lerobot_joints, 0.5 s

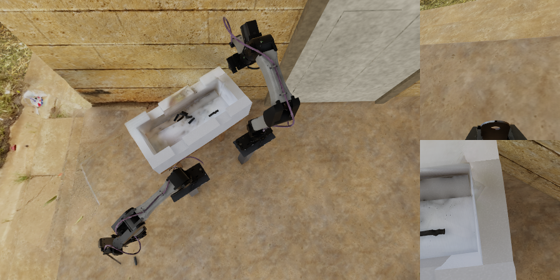R joints -13 74 89 -79 -5 -10, 270 -261 749, 45 -3 -89, -4 -100 1, 87. L joints 100 186 96 71 13 27, -59 778 244, 6 95 -32, 92 -18 -36, 11. Camera -211 201 1585, 27 -17 -95, -54 -84 0
{"right_j1.pos": -13.4, "right_j2.pos": 73.9, "right_j3.pos": 88.7, "right_j4.pos": -78.7, "right_j5.pos": -4.5, "right_j6.pos": -10.1, "right_grip.pos": 97, "left_j1.pos": 99.7, "left_j2.pos": 185.7, "left_j3.pos": 96.1, "left_j4.pos": 70.5, "left_j5.pos": 12.7, "left_j6.pos": 26.8, "left_grip.pos": 12}

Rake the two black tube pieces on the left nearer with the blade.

{"right_j1.pos": -13.4, "right_j2.pos": 73.9, "right_j3.pos": 88.7, "right_j4.pos": -78.7, "right_j5.pos": -4.5, "right_j6.pos": -10.1, "right_grip.pos": 98, "left_j1.pos": 101.6, "left_j2.pos": 185.7, "left_j3.pos": 93.4, "left_j4.pos": 75.0, "left_j5.pos": 16.9, "left_j6.pos": 30.2, "left_grip.pos": 0}
